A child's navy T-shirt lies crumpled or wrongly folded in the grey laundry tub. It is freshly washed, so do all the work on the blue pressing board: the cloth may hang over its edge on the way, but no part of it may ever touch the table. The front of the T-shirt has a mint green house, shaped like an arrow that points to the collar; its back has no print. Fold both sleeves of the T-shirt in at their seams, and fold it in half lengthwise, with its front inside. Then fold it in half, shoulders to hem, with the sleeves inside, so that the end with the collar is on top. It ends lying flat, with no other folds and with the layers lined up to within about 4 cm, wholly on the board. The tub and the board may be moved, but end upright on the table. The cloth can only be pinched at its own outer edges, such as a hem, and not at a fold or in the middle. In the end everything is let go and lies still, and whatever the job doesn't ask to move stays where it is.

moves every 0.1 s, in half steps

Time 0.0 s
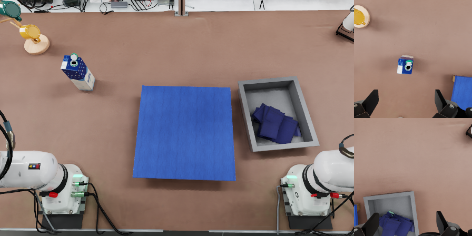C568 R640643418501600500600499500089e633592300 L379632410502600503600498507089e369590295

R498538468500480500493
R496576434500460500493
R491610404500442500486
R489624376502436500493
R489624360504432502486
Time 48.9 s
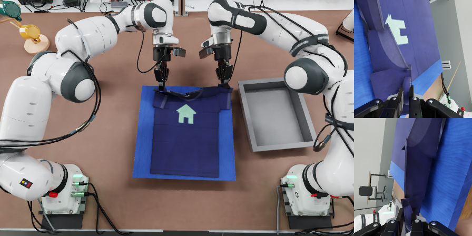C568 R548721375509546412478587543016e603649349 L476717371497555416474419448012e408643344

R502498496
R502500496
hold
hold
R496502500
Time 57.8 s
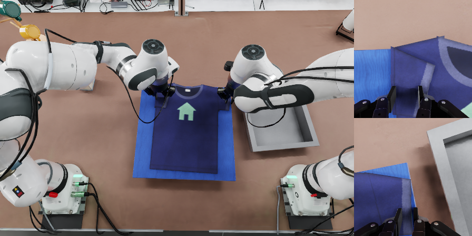C568 R553733363500600499598500480021e616593295 L474733369500600500600500492039e398600307

R502502500500500500478 L500506496
R500500500500500500481 L500506496
R500500500500500500489 L500508496
R500500502500500500489 L500508496
R500500502500500500489 L498508494
L498508494
L498508494
L498508494
L498508494
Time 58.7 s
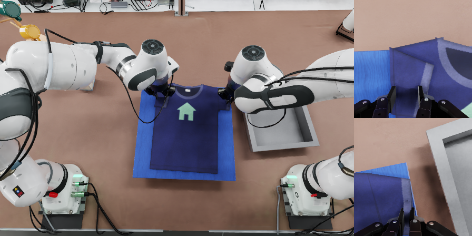C568 R553734363500600500598500480012e616593295 L474733370501600501600499492039e398600307

L498508494
L498508494
L498508494
L498508494
L496508494
L496508494
L496506494
R498466500 L496506494
R498434500 L496506494
R494404500500498498490 L496506494
R492380494 L496506494
R470380490498494492490 L496506494
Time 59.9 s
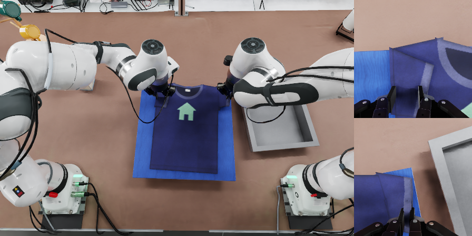C568 R552727365501600501598499481012e617592292 L474733370501600501600499492039e398600307

R448390486496490486490 L496506494
R422422485494486482490 L496506494
R406454491494486480490 L496506494
R404502495492486482490 L496506494
R408546501490488486490 L496506494
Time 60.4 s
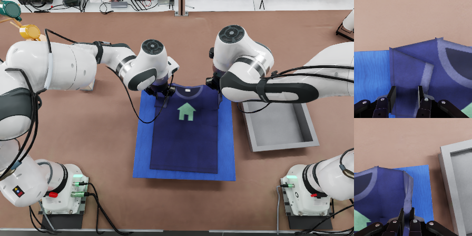C568 R539712364510599503599490489012e615592292 L474733370501600501600499492039e398600307

R436552502490492490490 L496506494
R462542500490498494490 L496506494
R482520498492500496514 L496506494
R492498496 L496506494
R498488496498500496519 L496506494
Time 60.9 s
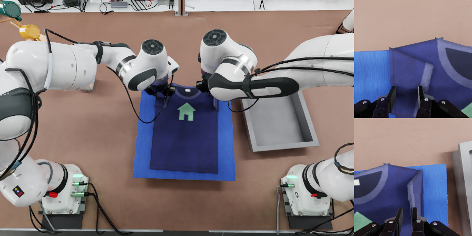C568 R532719365512599499599488492023e609596302 L474733370501600501600499492039e398600307

R500486494498500496510 L496506494
R500468490498500496505 L498470492500500500494
R500452490 L498434492500500500494
R510444452500500502500 L514408486498500500493
R523440412500500506500 L530386478
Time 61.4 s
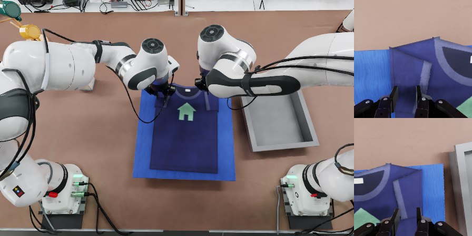C568 R531714364514599498599486492030e610595299 L476730369501600501600499491033e398599306

R541448364500500510500 L546382474
R559458334502500512500 L558388470
R573466321504498512506 L564400466
R577472323506496514506 L566410464498494502500
R577476331506496516508 L570414463500494502506
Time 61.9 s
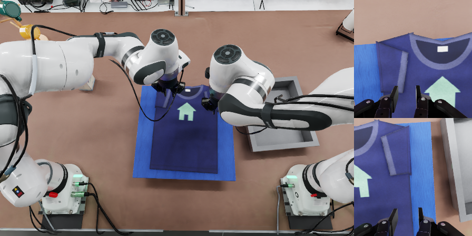C568 R537707335510599496599490491036e620590276 L486716365502600500599498488032e397598303

R575480337508498518500 L572416463500492502506
R559484344508498518500 L590424459500492502507
R547488348508498518500 L606432453500494504500
R519494368506498516500 L630452445500494504500
R499500388506500512500 L648468441500494504500
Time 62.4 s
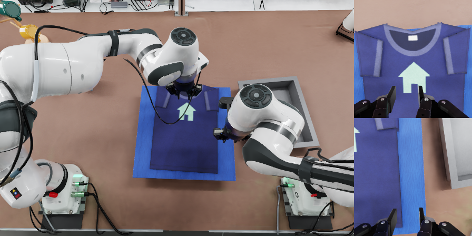C568 R543704306504600499600496493039e637593251 L503707356503600500599497489039e402601302

R481506406504502510500 L660482439500494504500
R467512416500504508500 L662488439500494504500
R459514420498504506500 L664488441500494506500
R451514422498504506500 L664486443500494506500
R460508444498502508500 L618478463502494504500
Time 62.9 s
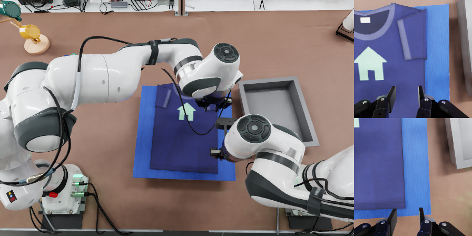C568 R539705292503600501600497493039e640595246 L528709344503600499599497489039e418612305

R468506464496502508500 L574474483502494504500
R478506482494502506500 L532470500502494504500
R484508492494504506500 L508462506502494504500
R484508494494504506500 L500458504504494504500
R484508494494504506500 L498458500504494504500
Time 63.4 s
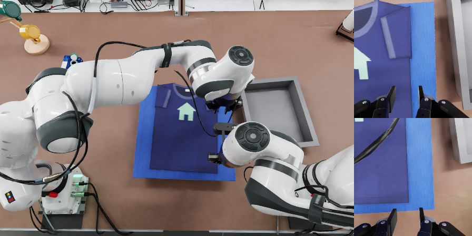C568 R536705288502600502600498493039e640595246 L538710342502600499599498490039e425619306

R488508496494502504500 L498466498504496504500
R492508498 L498476494
R496506500 L498490492
L496498496
L494502500
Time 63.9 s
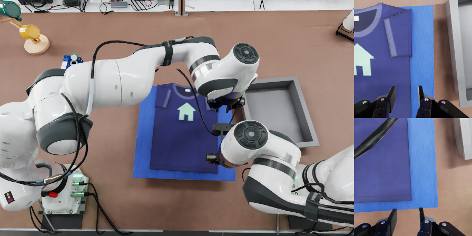C568 R535707287500600499600499492039e639594247 L538706341501600500600499491039e425619306

R502496504 L494502502
R502496504 L494502502
R502496504 L496502500
R502496502 L496502498
R502496502 L496500498
R502496502 L496500498
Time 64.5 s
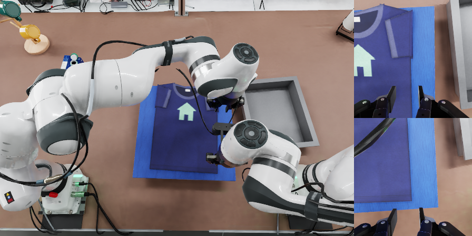C568 R535706287500600499600500492039e639594247 L538706342500600501600500492039e425619305

R502496502 L496500498
R502496502
hold
hold
hold
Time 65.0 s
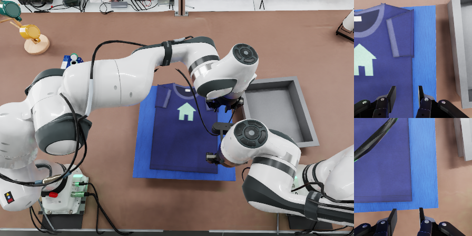C568 R535706288500600499600500492039e638594247 L537706342500600501600500491039e425619305

hold
L504502500
L504502502
R502538506 L504542508498498498500
R500580512502498500500 L506584514
R498614518 L506616518498496498500
R496638516500496500500 L508632518
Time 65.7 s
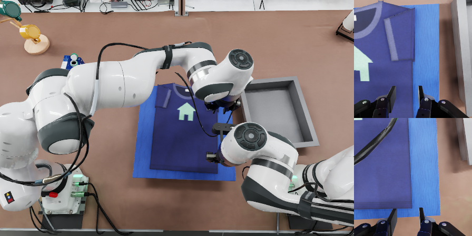C568 R535711290499600502600501492039e637594248 L536713343501600501600499492039e425619306

R494630506496496498500 L510618514
R490612498492496498500 L510596510
R488592494494496498500 L512574506
R488580494496496498500 L510558504
R492558492 L510538504
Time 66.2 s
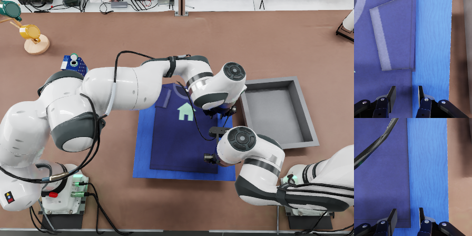C568 R535728292499600500600501493039e624591258 L536731344501600500600499493039e429625308

R494540488 L510524506
R494526488 L510512506
R494520490 L510508506
R494516490 L510508506
R494516490 L508508506
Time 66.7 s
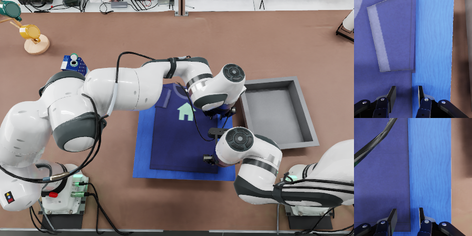C568 R535732292500600500600500495039e621591261 L536733344501600500600499493039e429626309

R496516490500500500482 L508508506500498500481
R496514492498502500482 L508508504500498500481
R498510496498502500462 L510506504500498500462
R500506498498502500477 L510504502500498500478
R500502502500500500480 L506506500500498500481
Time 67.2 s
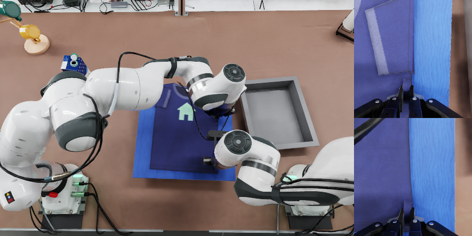C568 R534734290500600499600500494012e620591264 L537733345501600501600499493012e430627309

R500498504500500500489 L504504498500498500488
R502498504502500500489 L500504496500500500488
R502498504500500500489 L498504496498500500488
R502498502 L498504496
R502498502 L498504496
L498504496
L498504496
L498504496
L498504496
L498504496
L498504496
L498504496
L498504496
L498504496
R498456500 L494462496
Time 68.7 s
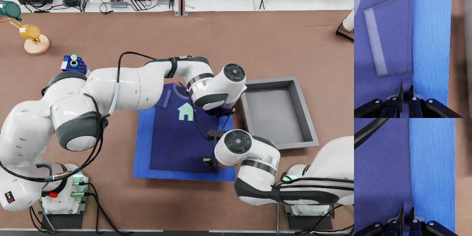C568 R534734291500600499600500494012e620591263 L538733345502600500600498494012e430627309

R494412500 L490418496
R482372500 L478378498
R468344500 L466342502
R450338498506498504490 L444326504
R440346494 L424328505
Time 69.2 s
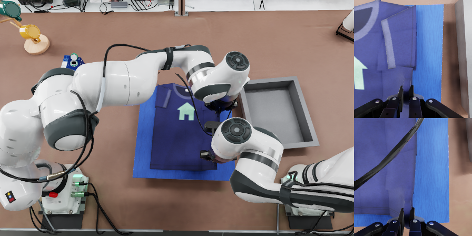C568 R530717292501600499600499493012e627592255 L537720346501600501600499494012e426622308

R422366495502498500490 L400346501
R410384501500500496490 L380366497498502496490
R394406511500502490490 L360390493496504492490
R376424513496504488490 L346406491496504488490
R360454507492504486490 L338430493496504480490
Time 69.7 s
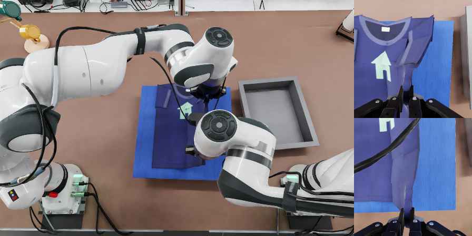C568 R515693293503600505600498496012e623592258 L520697349504600501600496495012e410605303

R350476505488504486490 L334450493496504474490
R350502503484504490490 L336476491496504470490
R352520501482506492490 L340496491498502466490
R370546499482506496490 L356522491498500466490
R388562495484506496490 L372538491500500466490
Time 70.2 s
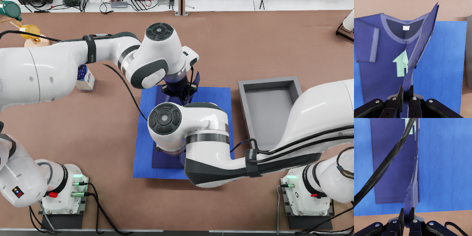C568 R492694296507600503600493496012e605594288 L498698350521598497598479494012e390593293

R420576491488504496515 L396556493500500470490
R446578492492502496515 L418564495502500472490
R510540500496486498520 L434568496502500474490
R564500508498472502511 L444568500502500478490
R604466529500458506506 L438552502502500478490
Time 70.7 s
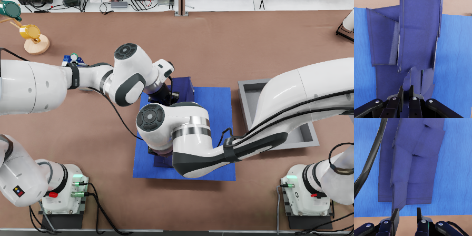C568 R489705295510599496599490505031e598600297 L486713349535594496594465494012e384591290

R634446549502452508500 L432536509502498476490
R645446581510450508500 L424522513502498476490
R643454603516450508500 L418512515502498476490
R627466619516452508500 L422508513504498478490
R607472625512452508500 L430506511504498480490
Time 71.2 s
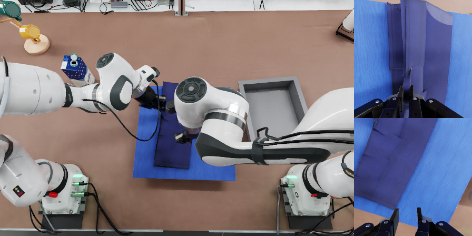C568 R512697310509600497592493538032e613591276 L477722350546589494589454495012e384591291

R583480635508450508500 L446494506506498484490
R563488640502450508500 L458490502504498490490
R541496642498448508500 L466486500504498494514
R529502646498448508500 L470486498504498494513
R511510650498446506500 L460458498504498496519
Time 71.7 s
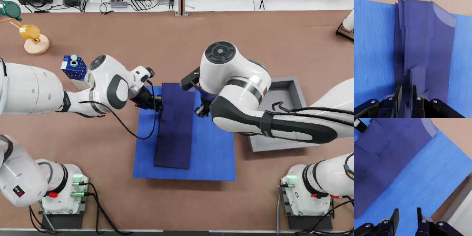C568 R524694334506600501577495563032e617590272 L474723350549587494587451495021e383591290

R493516652498446504500 L452430500504498496509
R459526644494444504505 L414400493506496508505
R431532639492442506505 L378382477504496522500
R409538627490442506506 L342382461504492534500
R399542619490444506500 L320390449504490542500
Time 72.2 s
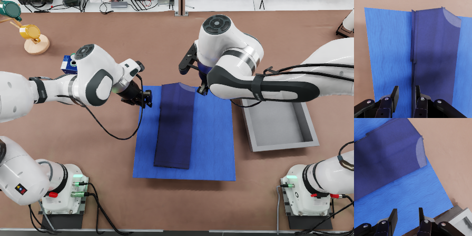C568 R524697360505600504550494586037e614592291 L462713350540591494591459494030e372589279

R395542615490446506500 L310402443506488546500
R395542611490446506500 L310410441508488550500
R399540607492446504500 L312416445510488550500
R401538605492446502500 L316418449512488552500
R425526575494462502500 L366440467510488536500
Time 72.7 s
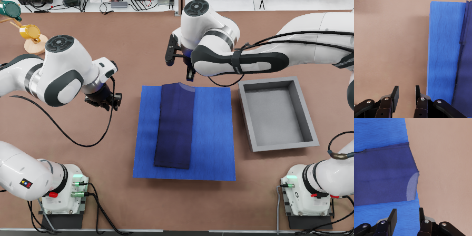C568 R509704380501600502518498598039e606604317 L430697340510599496599490497030e357594251

R448516544494478500500 L418460481510490520500
R470506522496490500500 L458480492508494508500
R484498510 L476492498506496504500
R490492504 L482494500504496504500
R494494504 L484492502504496504500
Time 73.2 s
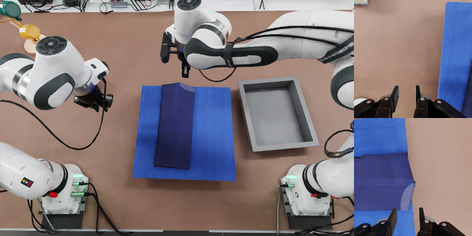C568 R503706385500600500509500600039e602611324 L421694338502600499600498500030e355598243

R494498502 L486490500
R496502502 L490490498
R496506502 L494490498
R496508502 L496494498
R498506502
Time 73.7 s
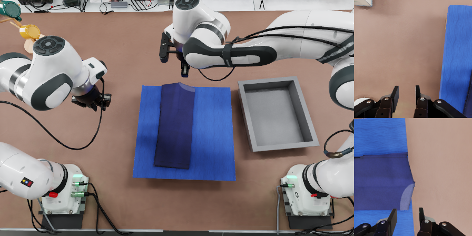C568 R503706386501600500508500600039e602612324 L420692338501600500600499501030e354599241

hold
hold
R500496498
R500496498
R500496498
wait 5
R508538496500518500500
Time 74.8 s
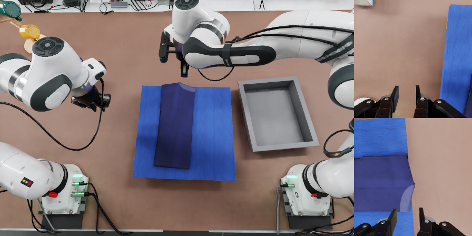C568 R502707386500600499508501600039e601612325 L420692338501600500600499501030e354599241

R512578492500534500500
R514610490500544500500
R512630490502546502500
R506616492502534502500
R502596496502524502500
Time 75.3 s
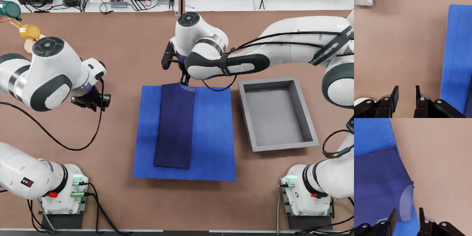C568 R505724384502600498528501596039e600615327 L420692338501600500600499501030e354599241

R498572498502514502500
R496560502504510502500
R494540504504508504500
R496526502504508504500
R496516502504508504500
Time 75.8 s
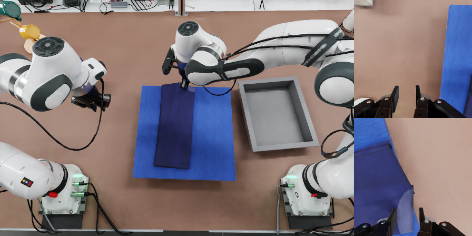C568 R505732384502600498530502595039e599617329 L420692338501600501600499501030e354599241

R498510504504508502500
R498508502504508502500
R498508502504506502500
R500508502504504502482
R502506500502504502482
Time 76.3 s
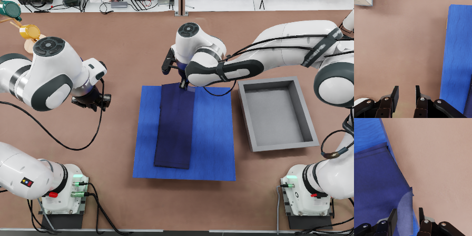C568 R504732384501600499532501595038e599618329 L420693338501600500600499501030e354599241

R502502500502502500462
R504498500500502500477
R504498498500500498480
R504498496500500498489
R502498496500500500489
